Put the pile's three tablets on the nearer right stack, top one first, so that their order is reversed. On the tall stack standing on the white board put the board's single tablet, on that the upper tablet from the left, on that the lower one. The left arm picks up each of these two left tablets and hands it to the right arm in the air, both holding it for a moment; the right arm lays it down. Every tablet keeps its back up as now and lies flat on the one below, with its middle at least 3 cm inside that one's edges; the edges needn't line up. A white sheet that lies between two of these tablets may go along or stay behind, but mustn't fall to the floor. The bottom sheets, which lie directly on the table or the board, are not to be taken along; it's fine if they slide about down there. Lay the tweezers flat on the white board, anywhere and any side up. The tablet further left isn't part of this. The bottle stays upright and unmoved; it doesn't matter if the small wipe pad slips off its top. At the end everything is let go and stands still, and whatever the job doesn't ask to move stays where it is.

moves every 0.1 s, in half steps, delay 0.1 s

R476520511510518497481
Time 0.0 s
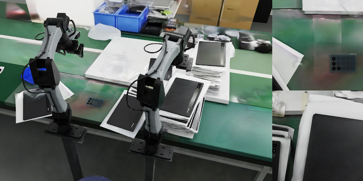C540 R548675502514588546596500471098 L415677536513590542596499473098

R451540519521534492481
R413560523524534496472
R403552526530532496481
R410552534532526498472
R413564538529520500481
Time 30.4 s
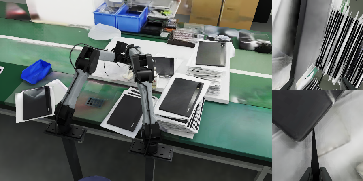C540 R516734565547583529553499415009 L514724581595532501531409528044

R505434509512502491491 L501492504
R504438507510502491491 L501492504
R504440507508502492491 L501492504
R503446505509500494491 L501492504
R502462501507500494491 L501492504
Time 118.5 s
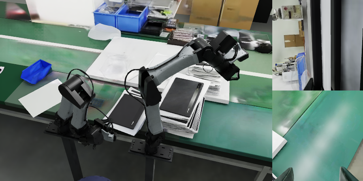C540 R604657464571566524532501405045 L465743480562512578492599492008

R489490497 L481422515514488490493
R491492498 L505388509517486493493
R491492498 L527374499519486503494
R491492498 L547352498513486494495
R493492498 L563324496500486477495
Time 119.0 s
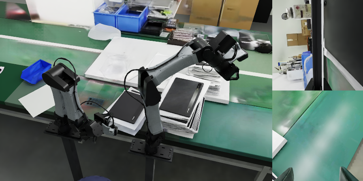C540 R603657464571566524532501405045 L467730480561511579491599494007

R493492498 L559310503500490475495
R493492498 L552302509501494481495
R493492498 L538292511502504477495
R493492498 L530282511498512469495
R494492500 L537278500496528453495
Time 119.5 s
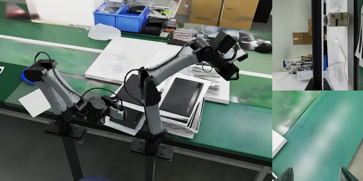C540 R603657464571566524532500405045 L478701482561507579496600495007

R494492500 L553274490492542440495
R496492499 L593300475497556436495
R498494501 L626316460503566435495
R498494501 L638322453511576431495
R498494501 L634314445515582426495
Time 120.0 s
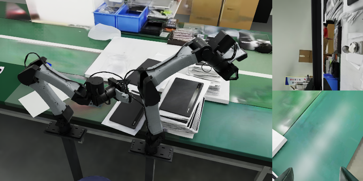C540 R602657464571566524532500405045 L496680483578500563504600496007

R498494501 L610300448522584420495
R500494500 L591278453526584410495
R500494500 L571278462531580409495
R500494500 L556284469538578409495
R500494500 L539304475546576415495
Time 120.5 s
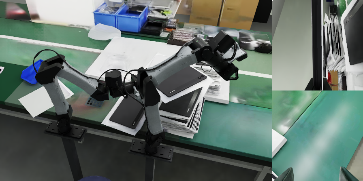C540 R602657464571566524532500405045 L520681483596495529506600498007

R500494500 L527322478551574420495
R500494500 L514352490553570428495
R501496502 L504374501557566433495
L489400522554556440495
L481422538552546447495
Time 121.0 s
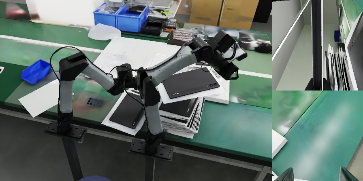C540 R602656464572565525532500405045 L533686493599488491513599504007

L473428532546534448495
L474430519543526451495
L475436492537520453495
L479442475531516454495
L486430471529510453495
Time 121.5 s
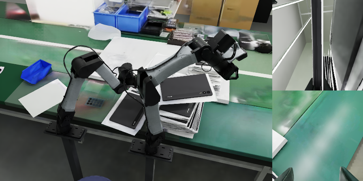C540 R602656464572565525532500405045 L532699504596489475514599508007

L489422476525506454495
L493450481518504468495
L500480484511504480495
L502510483505504495495
L502534485499506504495
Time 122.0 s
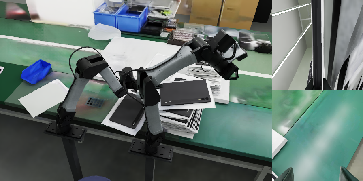C540 R602656464572565525532500405045 L532706503595489471514599509007

L502518485499504502518
L502516485498504501518
L502512485498504501514
L502504485
L502500483
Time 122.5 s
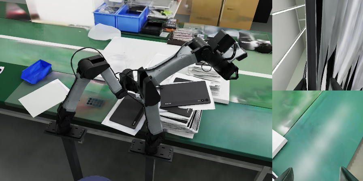C540 R602656464572565525532500405045 L532709503595491471512599508023

L502500485
L503496487503502495523
L502490491504498493523
L476486502506488490513
L451482511507478488500
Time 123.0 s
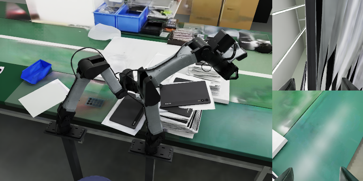C540 R602656464572565525532500405045 L532709503596491472512599508046

L433482514506474490500
L429462519509474487500
L453458517509480487500
L477454508510488485500
L499458498510496485500
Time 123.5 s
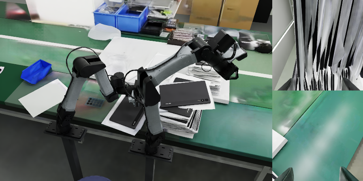C540 R602656464572565525532500405045 L521714506599494485507600507046

L504468493508502490500
L504468491508502490500
L504468491508502490500
L504468491508502490500
L504468491508502490500
L504468491508502490500
L504470493508502490500
L503470495506502490500
L501474498506500492500
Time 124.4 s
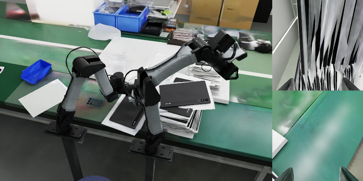C540 R602656464572565525532500405045 L521713506599493486508599508046

L503478497504500493500
L503478497504500493500
L501480498503500495500
L503482497503500495500
L503484497
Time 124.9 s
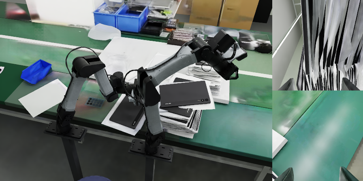C540 R602656464572565525532500405045 L521712506599492486509599509046

L503486497
L503486497
L504486499
L503486497
L504486499
L502486499
L502486499
L502486499
L502486499
L502488499
L502488499
L502492499
L502496499
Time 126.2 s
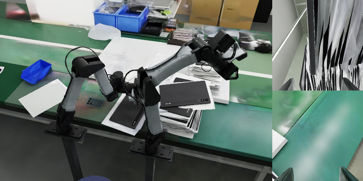C540 R602656464572565525532500405045 L521710506599491485511599510046

L502496499
L502496499
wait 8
R498502499496498501500 L498526517464480522500
R498504499494496502500 L499554533427458544500
R484524556485472506500 L487568535411444555500
R470544614476448511500 L471584531408440560500
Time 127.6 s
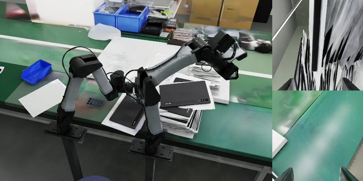C540 R602656465571565525534499406045 L522709507600496496504600497046

R448558655469432515495 L447606527413436561500
R434566654467428515495 L430622523417432562500
R417562638468430511495 L403630516423426562495
R404556629469430508500 L385628512430422562495
R391552620468430504500 L355620508440416562500
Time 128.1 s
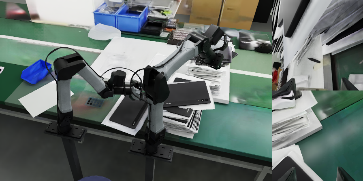C540 R590666497551575542572490432040 L514717509592529527487587452043

R384554616468430504500 L334616507450412561500
R374558602468430502495 L304606503463408562500
R367558591467430501495 L284598504475406563500
R359558577468430498494 L267576502490408556500
R353556568468430498500 L257558503502410553500
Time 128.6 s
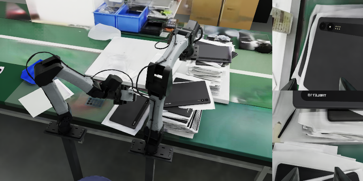C540 R564676523526583548596483477034 L487727508559559555495571429042

R347556553470430496500 L275540494512422546495
R344556544469430494500 L298526488520432542495
R339558526469430492495 L353520471522452537500
R339558516471430491495 L394516460524466535500
R344562498468426488495 L441514443524484529500
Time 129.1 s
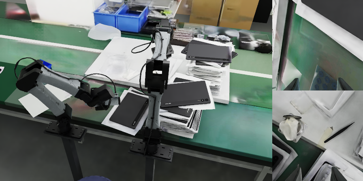C540 R530686537507590543594479528028 L457729503525562574507576435037

R349562486467424486500 L478504433525494522500
R373574480461422486500 L510500404531512515500
R393586479457420485500 L526500379537524509500
R434608485448420483500 L523508355542538503500
R460624488441420483500 L515512349545546498500
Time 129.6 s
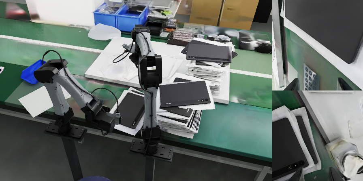C540 R500699539497596527566482573025 L462733478531554578488584446037

R491642498439426487500 L500512382541540497500
R511650503439432489500 L489512414536534496500
R520636489445448494500 L483512474529516499500
R520614476450460499500 L482516509525506502500
R520570468467476501500 L483510529520498505500
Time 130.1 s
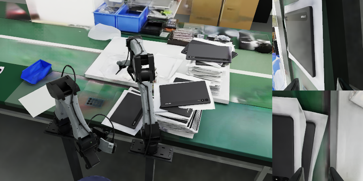C540 R497730545501600495529505596025 L464739452554542573479591463037

R513538472482486503500 L485504531518498506500
R509516471488492503500 L487496528516498506500
R506508469488494501500 L488490526517498508500
R505496472490498501500 L488490526519498507500
R506494469488500501500 L489490528519498507500
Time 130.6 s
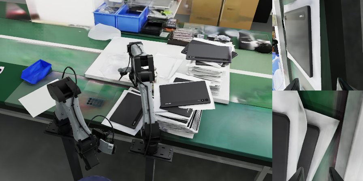C540 R498737545502600491523508597025 L464740452555541573481591463037

R508494469485500500500 L489490528519498507500
R508494467485500500500 L488490526519498509500
R508494467485500500500 L489490528519498509500
R508494467485500500500 L489490528519498509500
R510494466485500500500 L488490526519500509500
R510494466485500500500 L488490526519498509500
R508494467485500500500 L488490526519498509500
R506494467485500500500 L489490528519498509500
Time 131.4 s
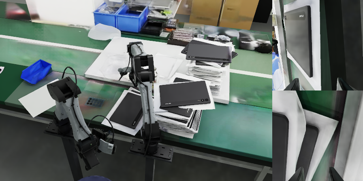C540 R498737545502600491523508597025 L464740452555541573481591463037

R506494469486500502500 L488490526519498509500
R506494469488500501500 L488490526519498509500
R505494472488500501500 L489490528519498509500
R505494472488500501500 L489490528519498509500
R505494472488500501500 L489490528519500509500
R505494472488500501500 L488490526519500509500
R505494472488500501500 L488490526519498509500
R505494474490500501500 L489490528519498509500
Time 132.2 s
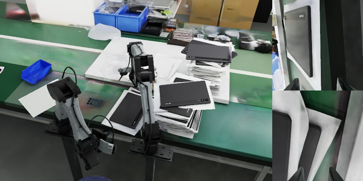C540 R498737544502599490523510597025 L464740452555541573481591463037

R505496480492500500500 L488490526519498509500
R503496487 L488490526519500507500
R502494491 L488490526519498509500
R502496493 L489490528519498509500
R501496496 L489490528519498509500
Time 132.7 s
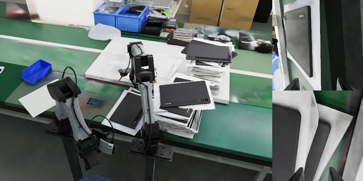C540 R499737542502599486522513597025 L464740452555541573481591463037

R501496496 L488490526519498509500
R501496496 L488490526519498509500
R501496496 L489490528519498509500
R501496496 L488490526519500509500
R501496496 L488490526519498509500
R501496496 L488490526519498509500
R501496496 L488490526519498509500
R501496498 L489490528519498509500
R501496498 L489490528519498509500
R501496498 L490492525517500508500
R502496499 L490492523517500508500
R500494500 L490492523517500508500
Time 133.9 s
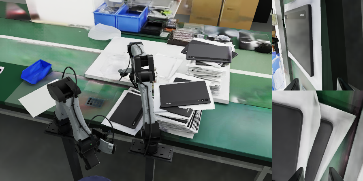C540 R499737541502599485522514596025 L464740453554541573481591463037

R500494500 L490492523517500508500
R500494500 L490492523517500508500
R500494500 L490492523517500508500
R500494500 L489494522514500507500
R500494500 L493496519512500505500
R500494500 L495500512507500504500
R500494500 L498500507
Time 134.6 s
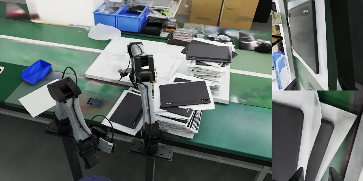C540 R499737541502599485522514596025 L463738455554538575479592468037

R500494500 L497500505
R500496500 L495502505
L497502505
L497502505
L497502505
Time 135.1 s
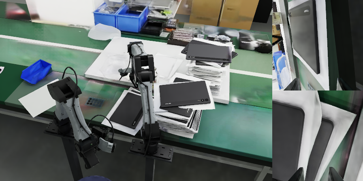C540 R499736541502599485522514596025 L463738455553538575479592469037

L497502505
R498526509 L497502505
R494552516 L497502505
R494566516
R493574514
R495572512
R495564512
R495560514
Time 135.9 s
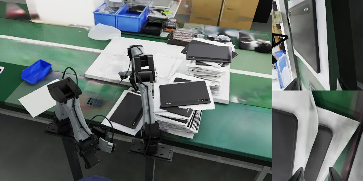C540 R499742541501599486522513597025 L463739456553538576478593469037

R498562509
R499562504494500500500
R500564500491500498500
R501558502492500500500
R499550502494500500500
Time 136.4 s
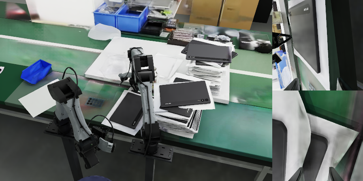C540 R499746542501599487522512597025 L463739456553538576478593469037

R486530477486500504500
R473516451479500508500
R475514453481502505500
R470514434473502507500
R462512421467504509500
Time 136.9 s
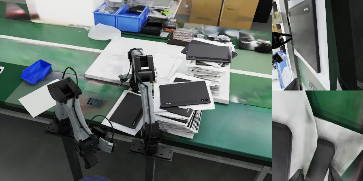C540 R498747541499599485523515596025 L463739456553538576478593470037

R454512405465502509500
R446514390465502509500
R444514383467502507500
R445514386469502506500
R449512396472502503500
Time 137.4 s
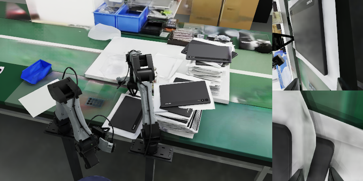C540 R494747532497598481523519596025 L463739456553538576478593470037

R456512404476502502500
R460510405478502502500
R462508403475502500500
R468508411475502500500
R474508424477502500500
